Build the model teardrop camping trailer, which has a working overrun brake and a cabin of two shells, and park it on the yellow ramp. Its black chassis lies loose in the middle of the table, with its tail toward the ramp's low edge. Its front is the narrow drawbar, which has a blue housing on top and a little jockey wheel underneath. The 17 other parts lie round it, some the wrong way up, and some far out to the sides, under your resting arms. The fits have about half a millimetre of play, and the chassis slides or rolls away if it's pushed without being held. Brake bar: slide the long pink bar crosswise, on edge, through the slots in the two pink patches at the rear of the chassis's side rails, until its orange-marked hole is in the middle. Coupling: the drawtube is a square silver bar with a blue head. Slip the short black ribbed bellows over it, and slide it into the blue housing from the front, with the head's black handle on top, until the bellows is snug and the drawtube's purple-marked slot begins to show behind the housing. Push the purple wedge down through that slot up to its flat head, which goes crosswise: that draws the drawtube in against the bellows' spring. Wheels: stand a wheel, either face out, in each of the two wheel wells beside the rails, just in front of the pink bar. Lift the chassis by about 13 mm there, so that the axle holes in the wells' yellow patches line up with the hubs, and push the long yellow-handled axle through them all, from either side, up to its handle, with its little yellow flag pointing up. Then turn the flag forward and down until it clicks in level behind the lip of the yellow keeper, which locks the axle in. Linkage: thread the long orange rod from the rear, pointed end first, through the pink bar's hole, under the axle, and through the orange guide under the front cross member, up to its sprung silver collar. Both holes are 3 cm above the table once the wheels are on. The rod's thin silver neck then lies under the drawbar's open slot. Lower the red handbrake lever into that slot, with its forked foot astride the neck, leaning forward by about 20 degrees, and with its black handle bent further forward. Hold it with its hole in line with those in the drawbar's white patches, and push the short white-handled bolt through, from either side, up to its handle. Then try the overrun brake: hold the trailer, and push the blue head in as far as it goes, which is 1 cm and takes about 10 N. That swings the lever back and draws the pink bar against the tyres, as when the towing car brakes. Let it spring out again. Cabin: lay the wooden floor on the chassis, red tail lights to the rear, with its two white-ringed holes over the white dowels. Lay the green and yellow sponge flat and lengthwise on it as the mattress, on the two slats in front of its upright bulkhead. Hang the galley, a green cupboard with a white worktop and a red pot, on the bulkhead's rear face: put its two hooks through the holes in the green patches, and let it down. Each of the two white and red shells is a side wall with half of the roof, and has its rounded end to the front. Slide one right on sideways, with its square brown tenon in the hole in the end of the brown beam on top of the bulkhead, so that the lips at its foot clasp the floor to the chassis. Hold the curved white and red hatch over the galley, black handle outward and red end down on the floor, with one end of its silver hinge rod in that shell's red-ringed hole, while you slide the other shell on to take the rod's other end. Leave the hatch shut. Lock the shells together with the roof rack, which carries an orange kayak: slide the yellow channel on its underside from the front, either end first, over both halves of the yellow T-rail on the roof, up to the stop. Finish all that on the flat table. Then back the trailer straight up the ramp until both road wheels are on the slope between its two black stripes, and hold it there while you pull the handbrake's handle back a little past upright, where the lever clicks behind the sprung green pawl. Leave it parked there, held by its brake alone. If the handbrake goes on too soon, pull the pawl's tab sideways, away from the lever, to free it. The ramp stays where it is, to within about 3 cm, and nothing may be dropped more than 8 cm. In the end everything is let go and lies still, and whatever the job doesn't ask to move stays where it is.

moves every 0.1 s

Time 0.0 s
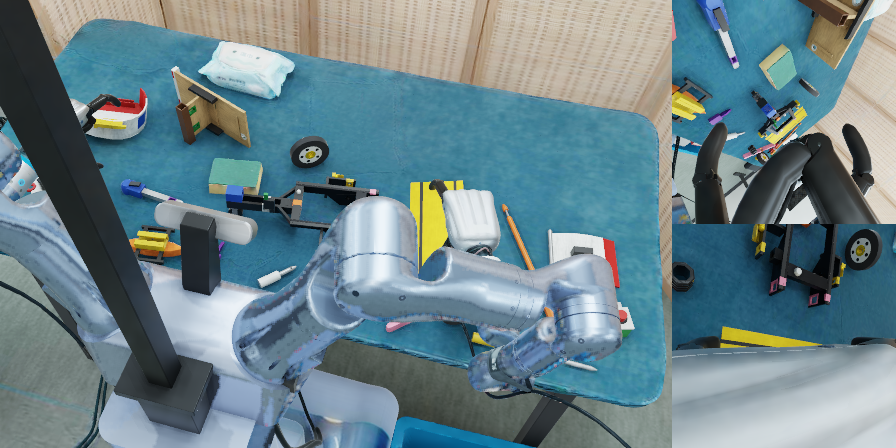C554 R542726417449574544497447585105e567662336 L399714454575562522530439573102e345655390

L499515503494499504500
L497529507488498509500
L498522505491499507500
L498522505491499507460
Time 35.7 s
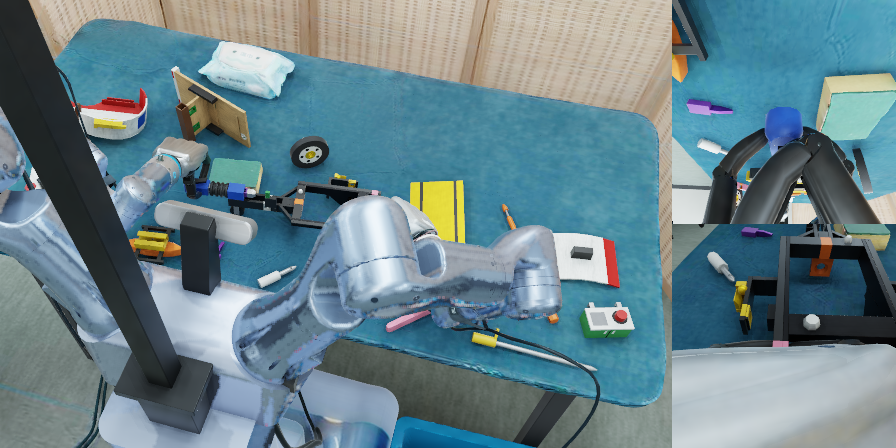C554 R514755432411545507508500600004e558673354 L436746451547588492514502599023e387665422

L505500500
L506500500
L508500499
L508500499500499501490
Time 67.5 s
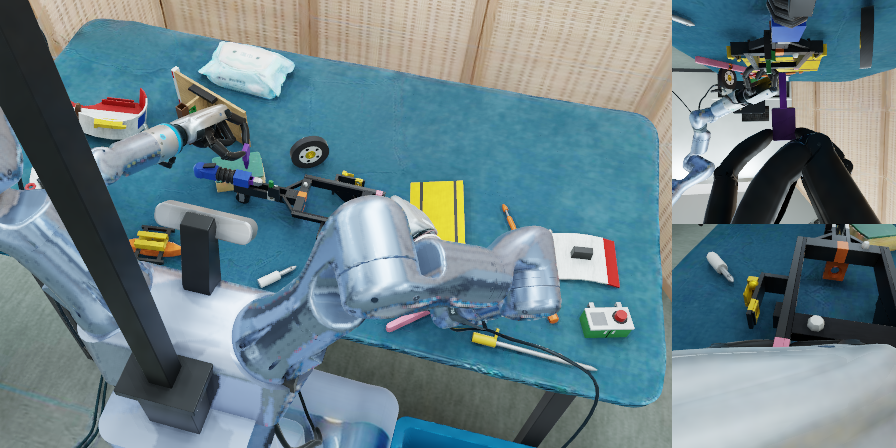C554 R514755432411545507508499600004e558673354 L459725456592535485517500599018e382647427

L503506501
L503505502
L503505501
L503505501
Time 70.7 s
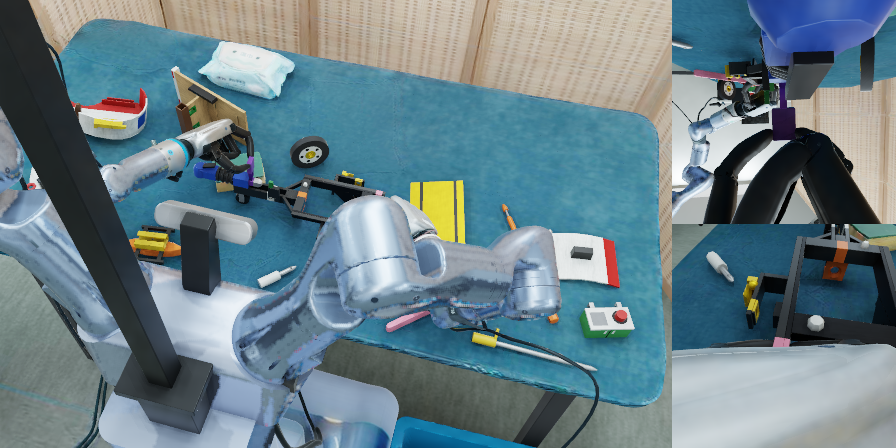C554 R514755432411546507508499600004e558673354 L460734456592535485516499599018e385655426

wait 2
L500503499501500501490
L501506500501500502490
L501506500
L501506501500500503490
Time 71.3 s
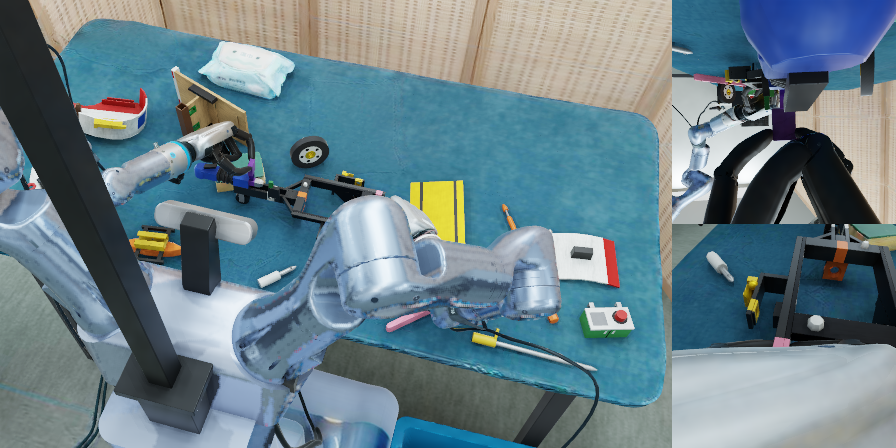C554 R514755432411546507508499600004e558673354 L461735456592537485516499599018e386656425

L501507501501500503490
L500506501
L500503501
hold
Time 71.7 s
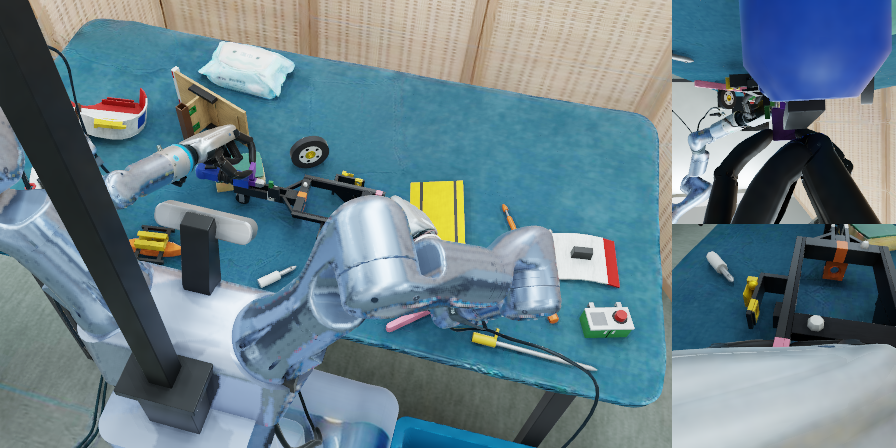C554 R514755432411546507508499600004e558673354 L461738456591539485516499599018e387657425

hold
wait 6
L500501501500500501490
L500503501500500502490
L501504501501500503490
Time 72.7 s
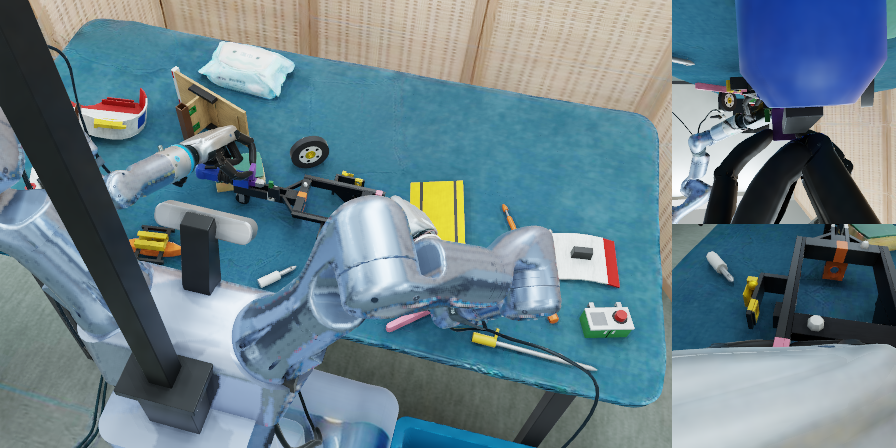C554 R514755432411546507508499600004e558673354 L461738456590541485517499599018e388657425

L501505501501500503490
L501504500
L500505500500500502490
L500504500
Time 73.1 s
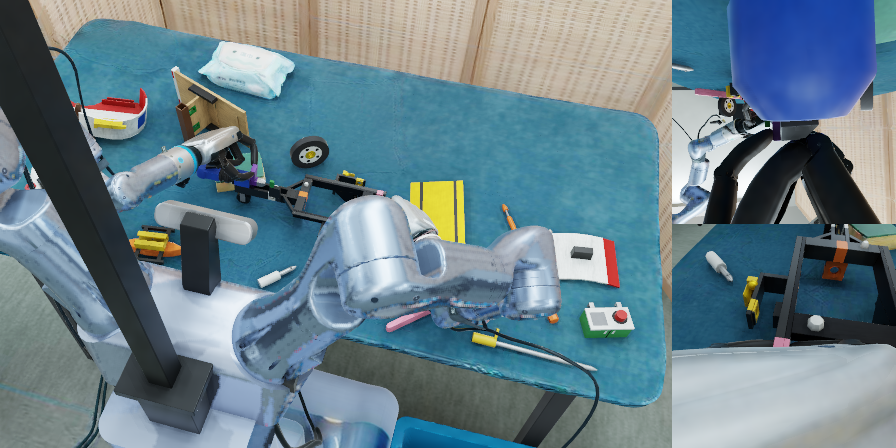C554 R515755432411546508508499600004e558673354 L461739456589543486517498599018e389658426

L500500500500500500490
L500500500
hold
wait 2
L498500495500497500490
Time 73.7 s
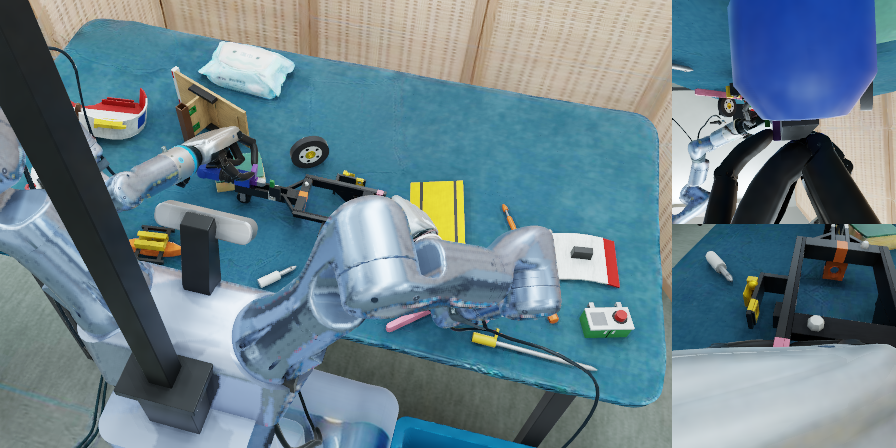C554 R514755432411546508508499600004e558673354 L461739456589543486516497599018e389658425

L496500490500494500490
L497500491499496500490
R502500501 L498500491499497500490
R502500501 L498500490499496500490
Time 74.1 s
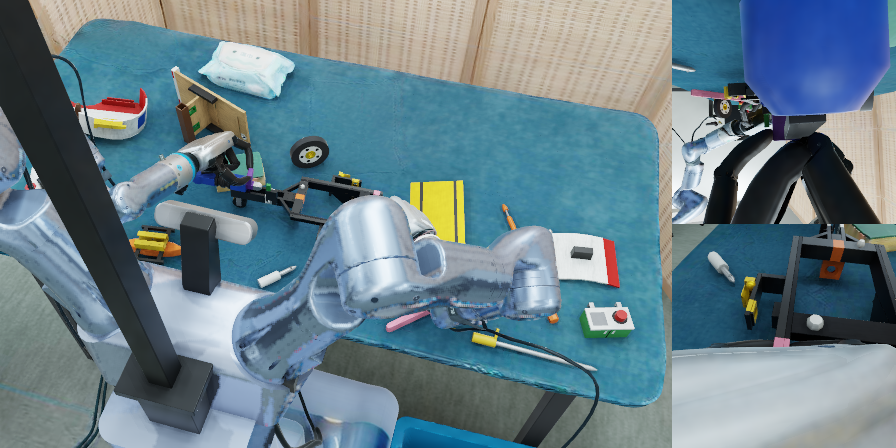C554 R514755432411546507507499600004e558673354 L460739453589544492510497599018e390661424

R502500501 L498499490499496499490
R502500501 L500500493
L500500494500498500490
L499500493500497500490
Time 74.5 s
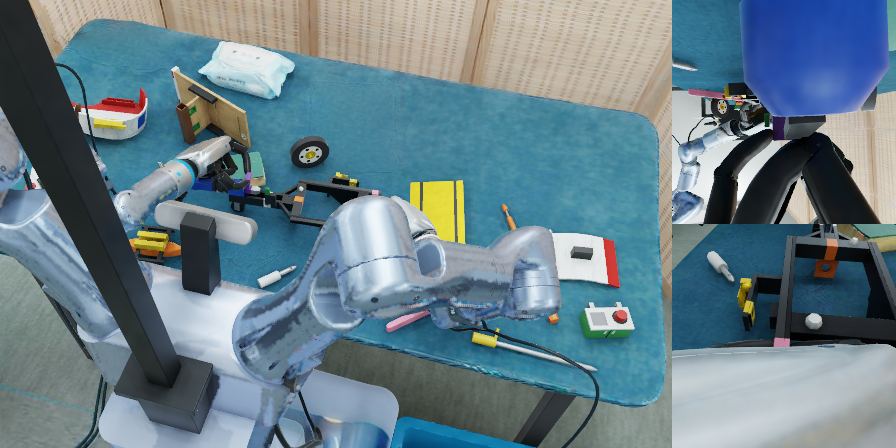C554 R514755432411546507508499600004e558673354 L459739450590544496506497600018e391664423

L498500491499496500490
L498500492499496500490
L500500495
L500500498
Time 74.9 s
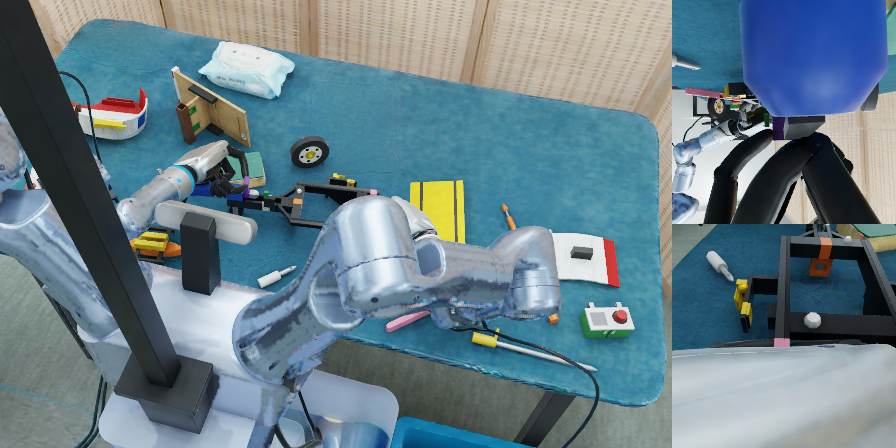C554 R514755432411546507508499600004e558673354 L458739448590544499502497600018e392666422

hold
hold
R500500500500500500519
R500500500500500500519
R500500500500500500510
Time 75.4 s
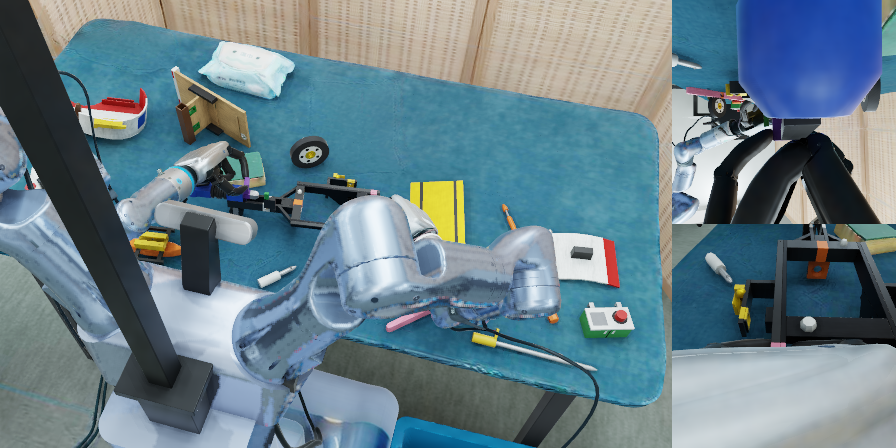C554 R514755432411545508508499600012e558673354 L458739448590544499502498600018e392666422

R499502498
R499501498
R500501498
R504498498
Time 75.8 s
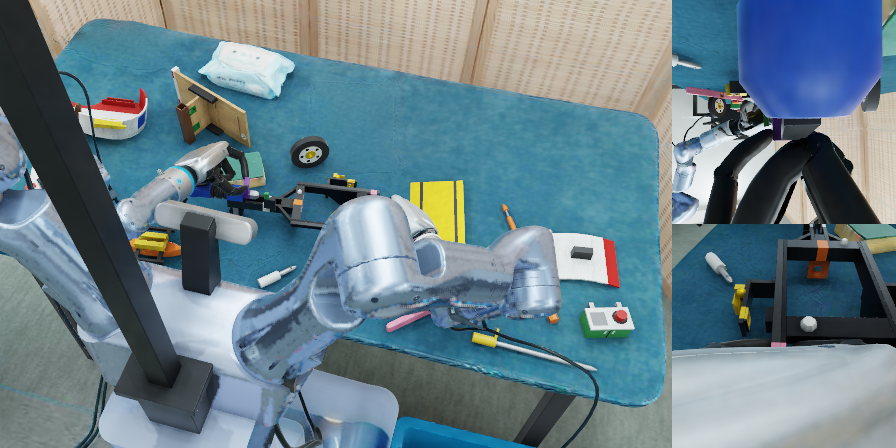C554 R514754432411545508508499600013e558673354 L458739448590544499502498600018e392666422

R509495498
R517489498
R521483498
R514481491500497492500
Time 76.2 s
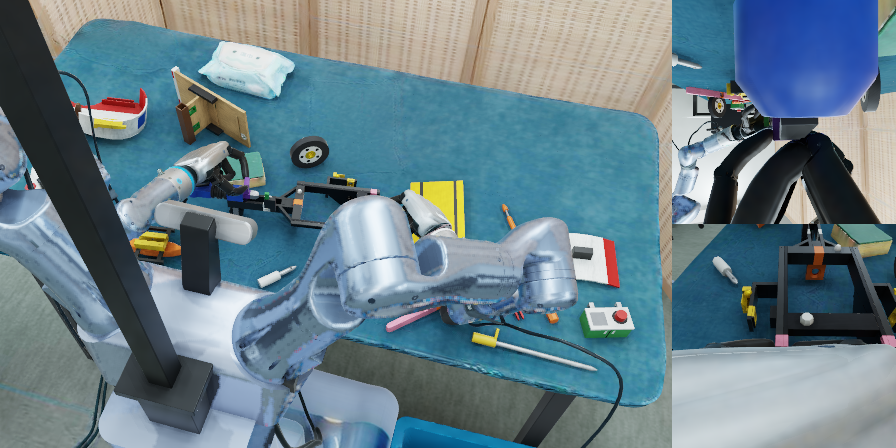C554 R520750431412548507507499600013e562667353 L458739448590544499502498600018e392666422

R505482482500494485500
R500484480500494485516
R502488480500494485516
R501492480500494485510
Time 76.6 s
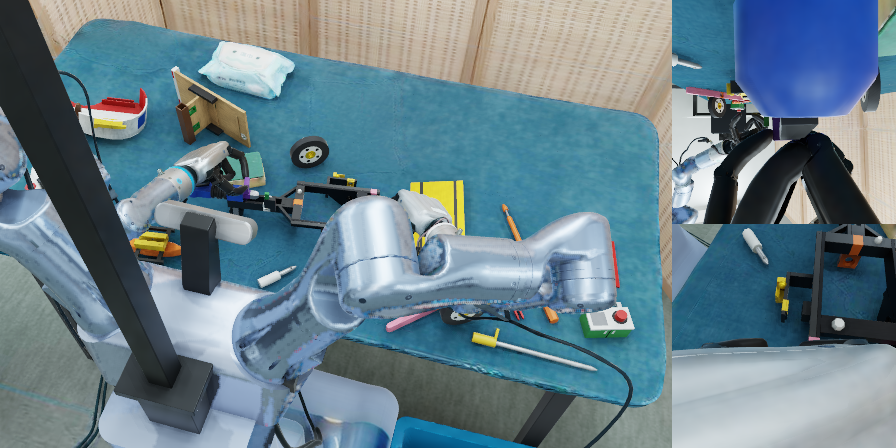C554 R521744423426568499496497600025e568657347 L458739448590544499502498600018e392666422

R501493480500494484500
R500495480500494484500
R499495480500494485500
R499497480500494485500
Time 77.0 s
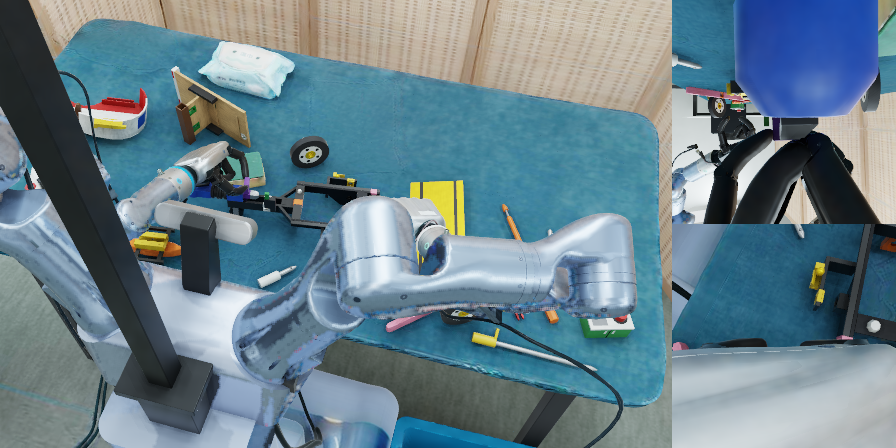C554 R521743415446584493484498599026e570652343 L458739448590544499502498600018e392666422

R500499479501495484500
R500500479501495484500
R500501479500495485500
R500502480500494485500
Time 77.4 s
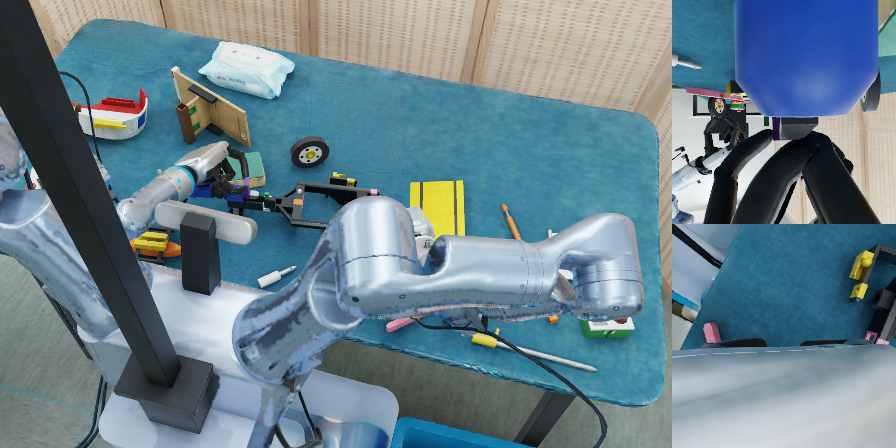C554 R522743407470595491475501597026e571651342 L458739448590544499502498600018e392666422

R500503479500494484500
R499504480500494484500 L500500501500500500518
R498505480500494484500 L500500501500500500518
R498506479501494484500 L500500501500500500514
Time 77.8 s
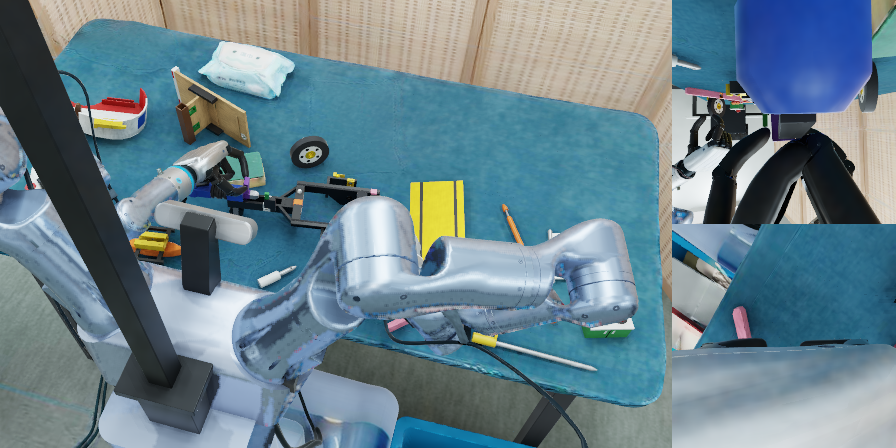C554 R522745399496599491466508594026e570655342 L458739448590544499502498600025e391666422

R498508479501495485500 L501500500500500500505
R499510480500495485500 L497497500
R498509482500495487500 L493495500
R498507486500497491500 L492495500
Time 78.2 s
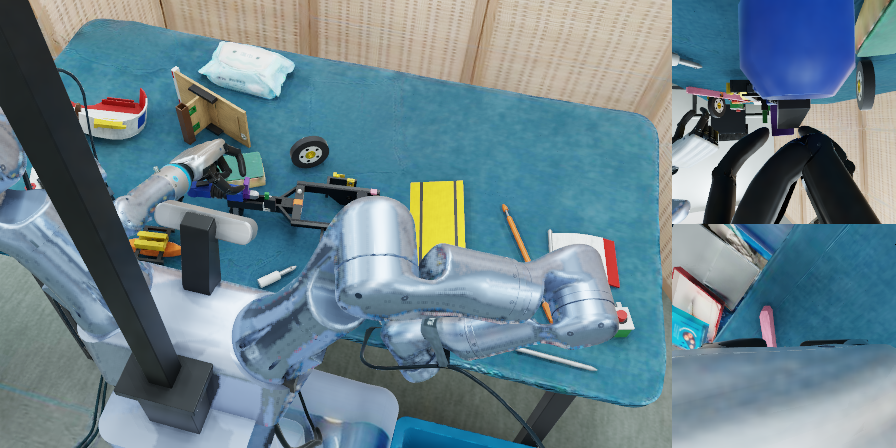C554 R521748392517598492461514591026e567663340 L456738448590544499502498600026e390665422

R500507490500497493500 L493495499
R501507492500498493500 L494494499
R501507493500498494500 L493494500
R500506494500499496500 L494495500
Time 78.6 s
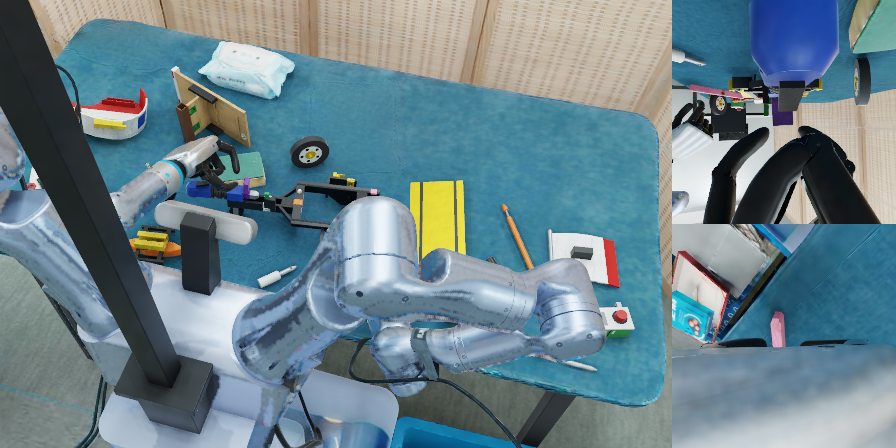C554 R521751389526596493459517590026e565667339 L454736448590544499502498600026e388663423

R501505495501498496500 L495496499
R500505495501498496500 L495495499
R501505494500498495500 L495495500
R500504496500499496500 L496497500
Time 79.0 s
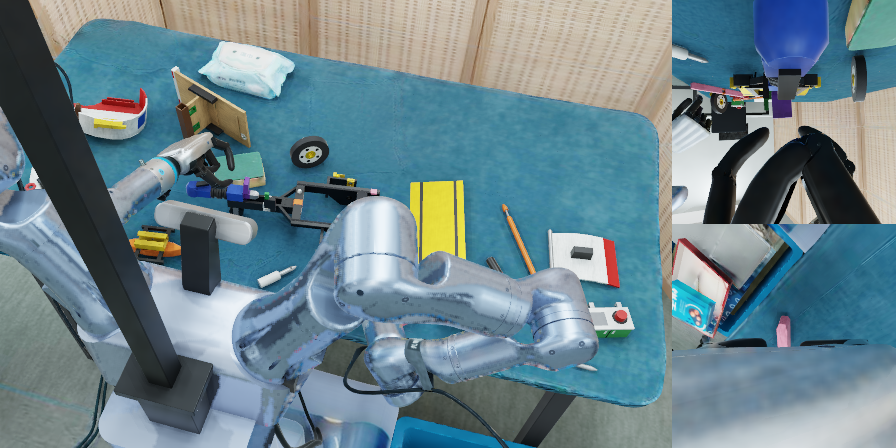C554 R521753387532595494458519589026e563670338 L452734449590544499502498600026e386662423

R500502498 L499499499
hold
hold
hold
R505509499
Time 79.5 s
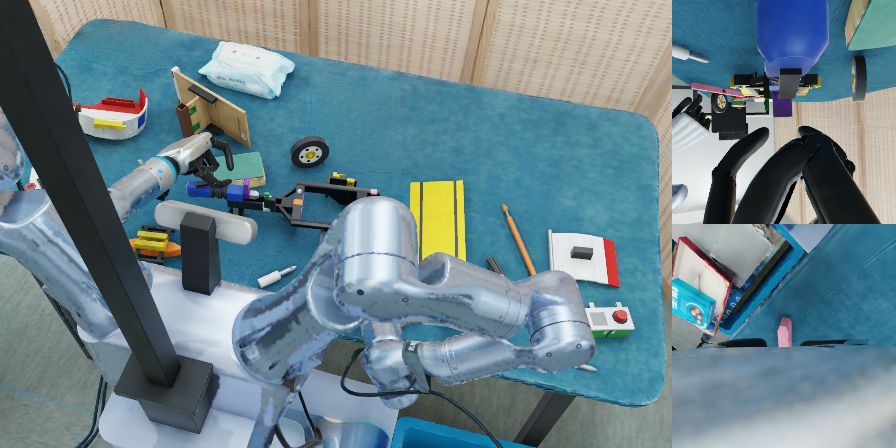C554 R522753387532594495458519589026e562671337 L452734448590544499502498600026e386661423

R508518498500501500500
R506518498
R503514499
R502509499
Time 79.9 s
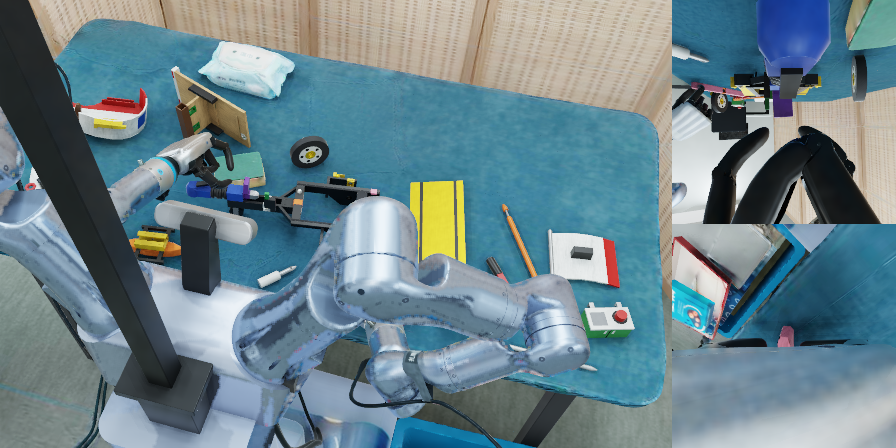C554 R524760387532594494459519589026e561672337 L452734448590544499502498600026e386661423

R501506499
R500505499499500500488
R500505500499500500488
R501504500500500501495
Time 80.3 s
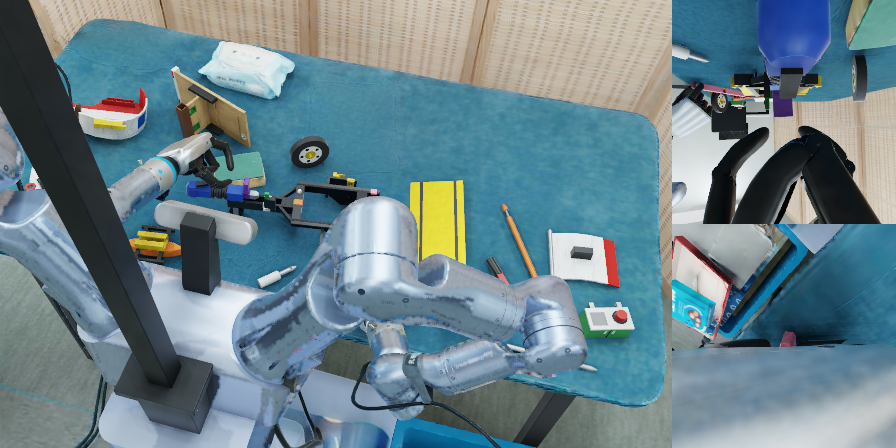C554 R525761386532594494459520589019e561673337 L452734448590544499502498600026e386661423

R501504500
R500502500500499500492
R500502499500500500492
R499501499
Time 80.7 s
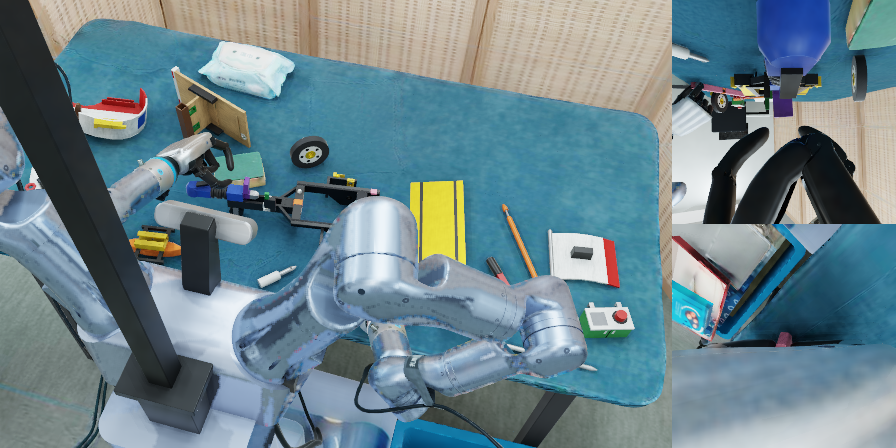C554 R525762386532595495459519589010e561673337 L452734448590544499502498600026e386661423

hold
hold
hold
R500501500499500500492
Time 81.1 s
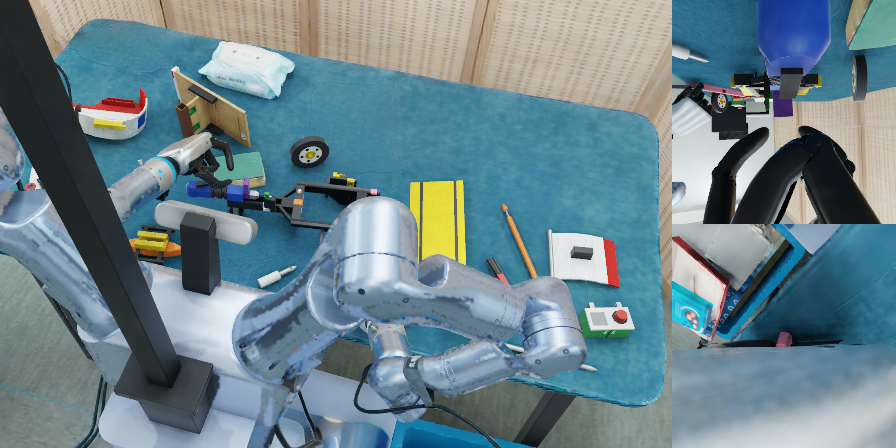C554 R525762386532595495459519589009e561673337 L452734448590544499502498600026e386661423

R500501500499500500492
R500500500499500500495
R500500500500500500495
R500501500500500500495
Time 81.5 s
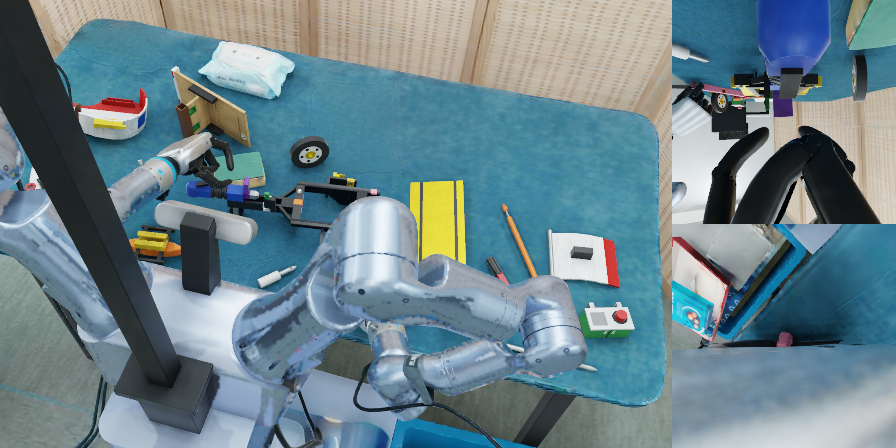C554 R525762386532594494459520589009e561673337 L452734448590544499502498600026e386661423

R500495500
R500489500
R500476501
R501467501
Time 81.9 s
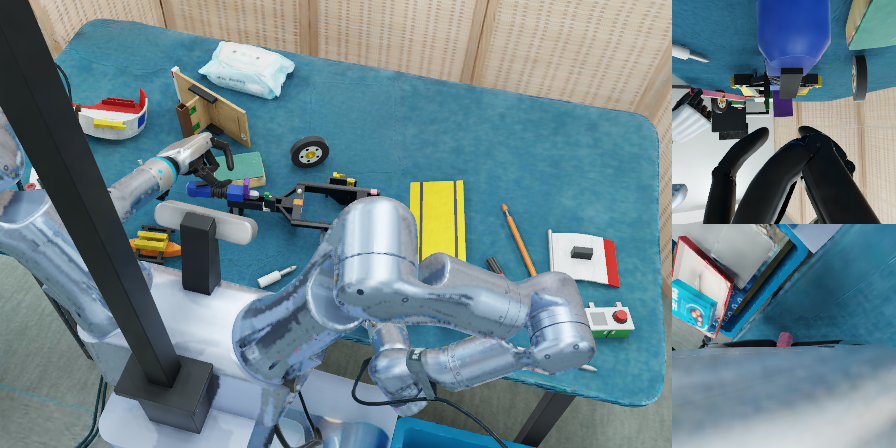C554 R525756386532594494459520589009e563670337 L452734448590544499502498600026e386661423

R501478501
R502492501
R501498501
R501498502
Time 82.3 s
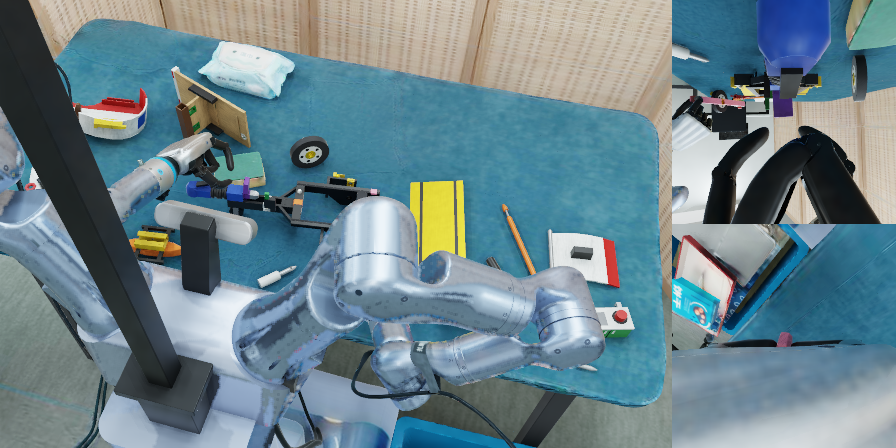C554 R525753386532595494459520589009e564668337 L452734448590544499502498600026e386661423

R501499502
R501499501
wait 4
R496498498500492500496
R492496496501483501496
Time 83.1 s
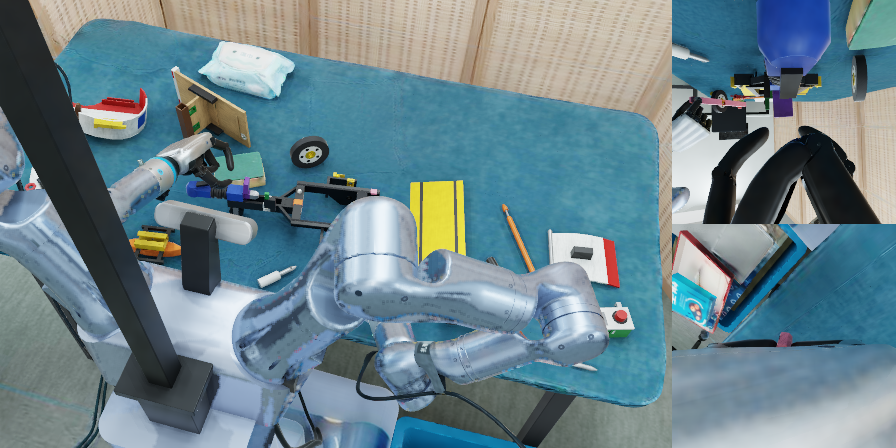C554 R524752386532595497453519586009e565666338 L452734448590544499502498600026e386661423

R490498494501479501496
R491500494500479500496
R491501494500479501496
R491502494501479501496
